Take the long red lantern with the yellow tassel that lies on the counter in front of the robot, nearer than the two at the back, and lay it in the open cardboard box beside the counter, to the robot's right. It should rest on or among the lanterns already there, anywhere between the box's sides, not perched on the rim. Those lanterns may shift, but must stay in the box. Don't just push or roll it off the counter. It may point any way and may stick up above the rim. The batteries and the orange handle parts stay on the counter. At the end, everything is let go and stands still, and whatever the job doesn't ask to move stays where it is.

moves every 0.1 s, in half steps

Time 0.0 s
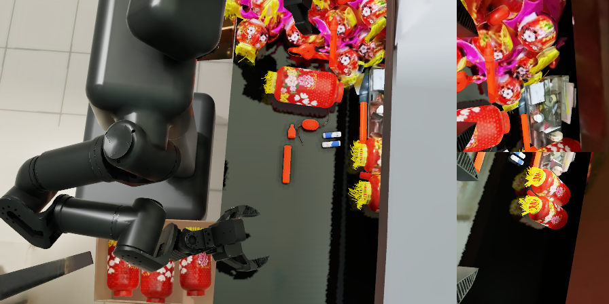C576 R521834286581557516520500402094e393797304 L560835424560579485478499402095e472816478

R504504506504502500500
R507508512508504499500
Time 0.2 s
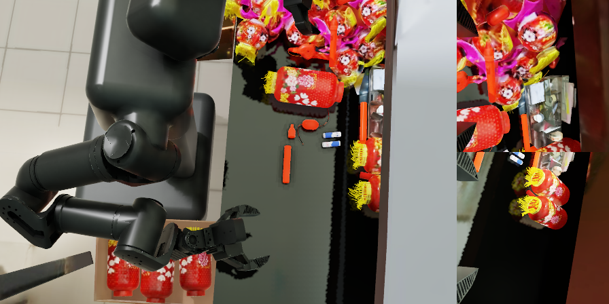C576 R522834287581557516519501402094e393798304 L560835424560579485478499402095e472816478

R521524535520512500500e512514493
R532540554530520504500e522528498
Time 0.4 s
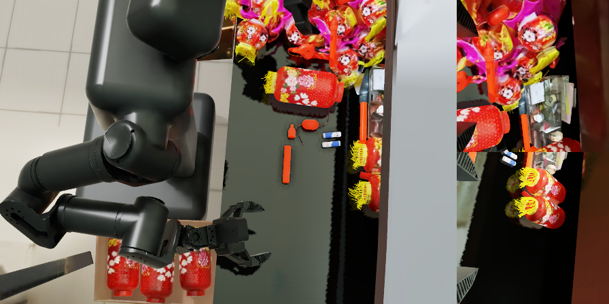C576 R524837290582556515512509401094e395800304 L560835424560579485478499402095e472816478

R543550587537518509500
R552550606541518511500
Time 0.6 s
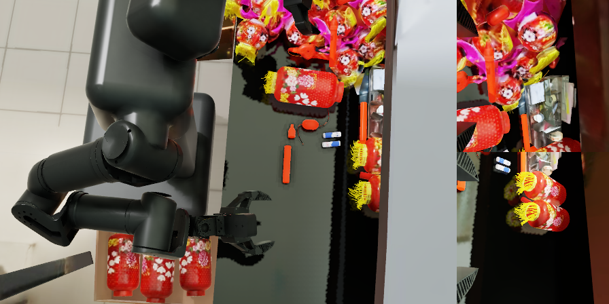C576 R527842296581557516506519402094e398804305 L560835424560579485478499402095e472816478

R559540620537512513500
R558536622533506517500e598584528
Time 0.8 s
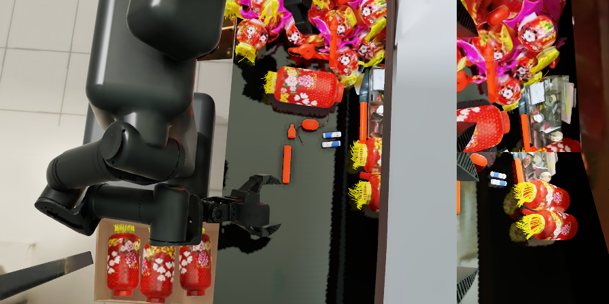C576 R534848311578560521498535406094e409816311 L560835424560579485478499402095e472816478

R553522620526498520500e610576516
R545524613518494525500
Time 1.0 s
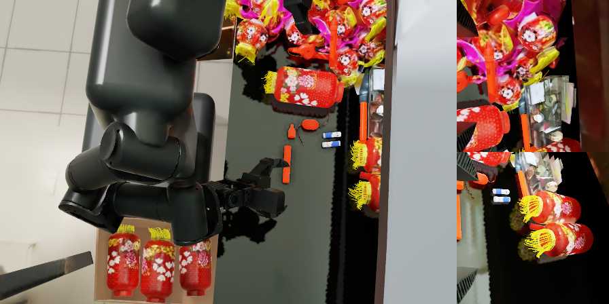C576 R538851323572565526495542409094e420823313 L560835424560579485478499402095e472816478

R546514607514492523500
R540516603510490523500e610540494
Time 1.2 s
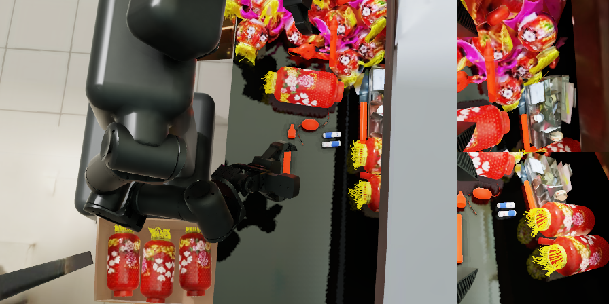C576 R542852333565569530493545411094e431828313 L560835424560579485478499402095e472816478

R536514604506488526500e610530495
R533516610504486530500
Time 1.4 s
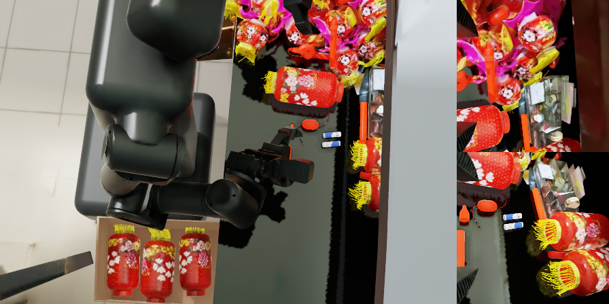C576 R545854343557575534492546411094e442831313 L560835424560579485478499402095e472816478

R535514618500484532500
R534512626499482534500e626504496
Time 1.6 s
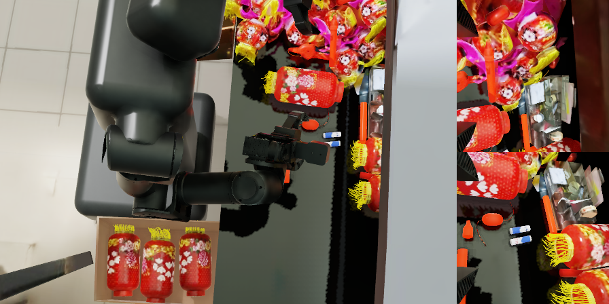C576 R547855351549580535491545411094e451832315 L560835424560579485478499402095e472816478

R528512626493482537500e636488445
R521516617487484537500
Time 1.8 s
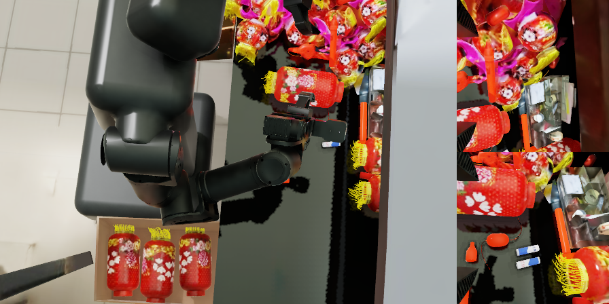C576 R551856368532587537489542410094e469830308 L560835424560579485478499402095e472816478

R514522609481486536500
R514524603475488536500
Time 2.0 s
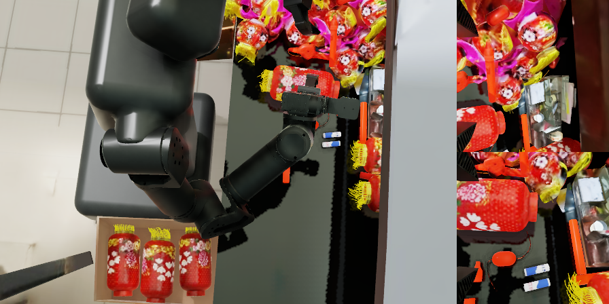C576 R552857376521591535487538408094e482825302 L560835424560579485478499402095e472816478

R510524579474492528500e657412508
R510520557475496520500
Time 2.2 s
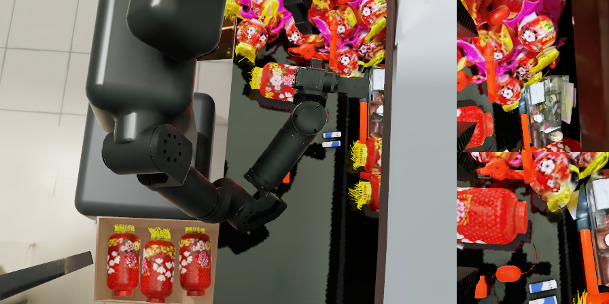C576 R553860387508596526486526405094e501815304 L560835424560579485478499402095e472816478

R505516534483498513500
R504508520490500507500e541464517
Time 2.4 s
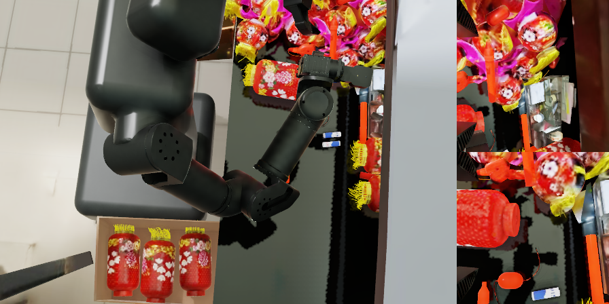C576 R553861390504598522486522403094e506812307 L560835424560579485478499402095e472816478

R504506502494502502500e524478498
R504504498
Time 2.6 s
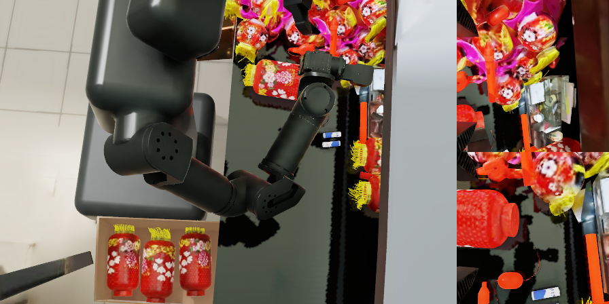C576 R553861391503598520485520403094e508809307 L560835424560579485478499402095e472816478

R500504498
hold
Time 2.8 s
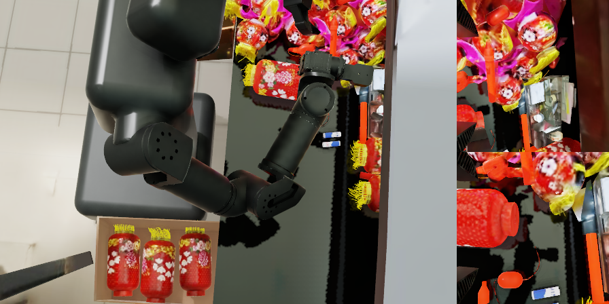C576 R553861391503598519485520403094e508809307 L560835424560579485478499402095e472816478

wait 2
R494500500
R486500503
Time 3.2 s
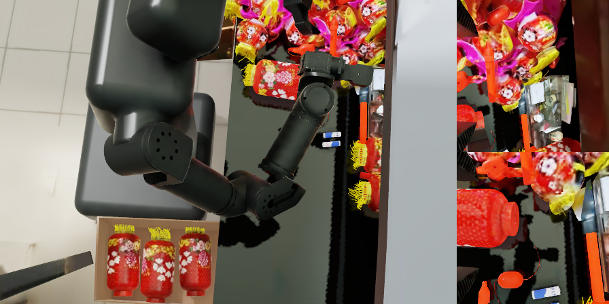C576 R553861391503598519485520403094e508809307 L560835424560579485478499402095e472816478

R461502511
R441504519e499498484
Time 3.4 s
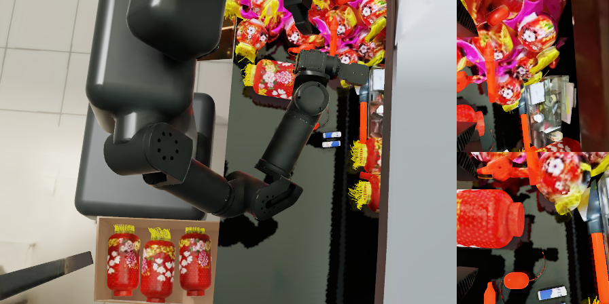C576 R549862392503598519484520403094e507810306 L560835424560579485478499402095e472816478

R432514525e499498484
R438520523498498500500
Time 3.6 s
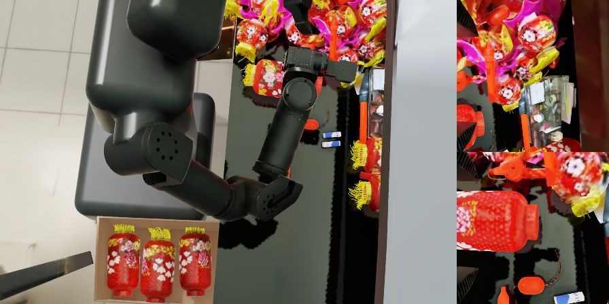C576 R543863394503598519484519403094e507810305 L560835424560579485478499402095e472816478

R454540524
R470558522
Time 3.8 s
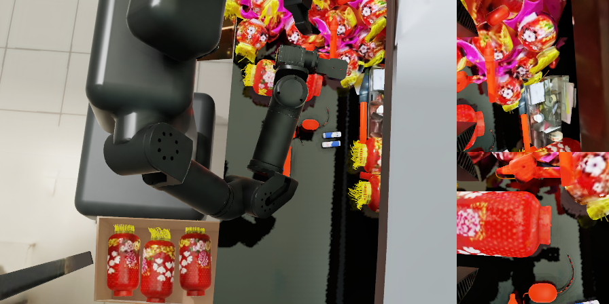C576 R539866396503598519484519403094e506812306 L560835424560579485478499402095e472816478

R487560513e510492503
R493556509e518484501
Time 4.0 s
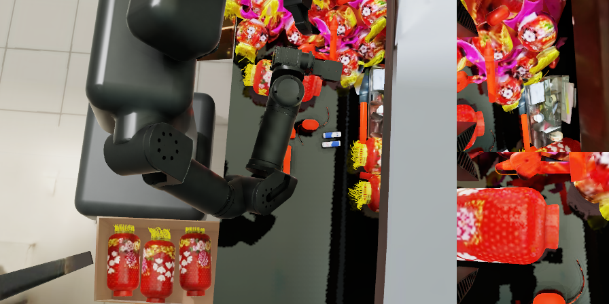C576 R537873399502598520484520403094e506812307 L560835424560579485478499402095e472816478

R504540502
R500530502
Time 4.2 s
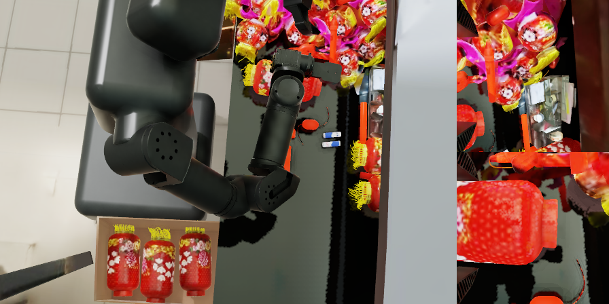C576 R538877399503598519484519403094e507811307 L560835424560579485478499402095e472816478

R500516504
R500512502e516484497
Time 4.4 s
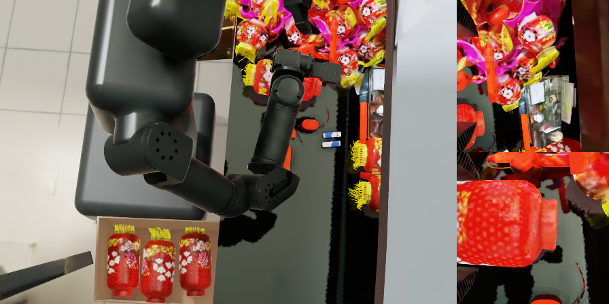C576 R537878400503598520484520403094e508810308 L560835424560579485478499402095e472816478

R498506498500500500467e520480494
R504500494498500498467
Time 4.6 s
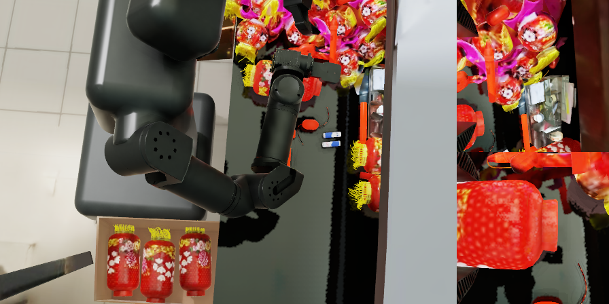C576 R538878400503598520484520403090e509808307 L560835424560579485478499402095e472816478

R500498496500500500470
R498500494498500500474
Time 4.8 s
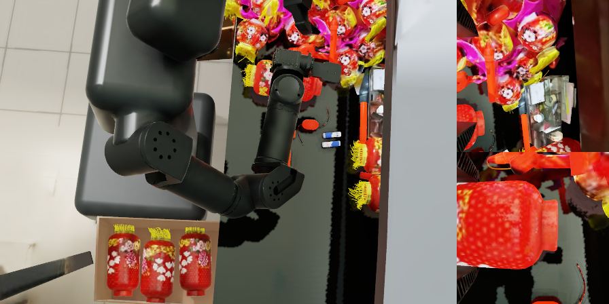C576 R538878400503598520484520403088e510808307 L560835424560579485478499402095e472816478

R498500496498500500474e512488495
R498502498500500500474e512488497
